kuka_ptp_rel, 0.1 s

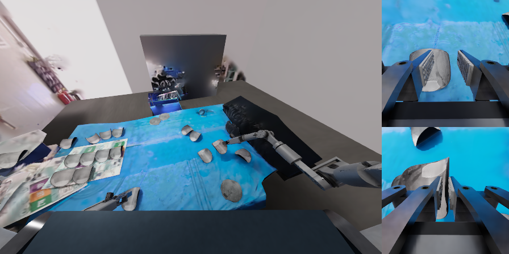R joints -76 72 85 -80 56 56 -15, 632 -294 146, 44 40 -81, 45 -87 -19, 10. L joints 120 67 -44 -105 54 29 -110, 252 385 133, 61 -26 -75, -4 -95 30, 37. Torso joints 257. Base. Camera 57 -2 869, 73 0 -68, 0 -100 0

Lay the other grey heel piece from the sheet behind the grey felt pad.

R: PTP_REL {A1 -0.03, A2 0.00, A3 0.22, A4 0.39, A5 0.14, A6 -0.08, A7 0.00}
R: GRIP(0.0)
L: PTP_REL {A1 2.15, A2 0.55, A3 -3.75, A4 2.95, A5 2.62, A6 -5.12, A7 -4.09}
L: GRIP(39.2)
SET_base({forward 0.0, left 0.0, turn_left -0.08})
